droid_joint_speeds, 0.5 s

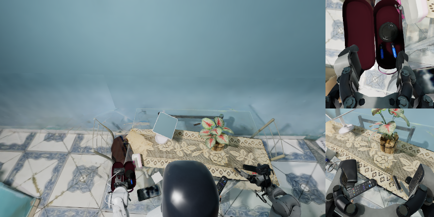R joints -110 -61 147 -118 -18 -43 53, 354 -456 283, 90 35 -26, 35 -94 -3, 120. L joints 106 -95 -107 -133 88 -12 -63, 353 350 115, 69 14 -71, 10 -99 -10, 65. Camera -49 47 1281, 68 1 -74, -1 -100 -3

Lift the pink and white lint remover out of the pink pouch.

[0.00, 0.00, 0.00, 0.00, 0.00, 0.00, 0.00, 0.00, 0.00, -0.07, 0.14, -0.03, 0.06, 0.15, -0.04, 0.47]
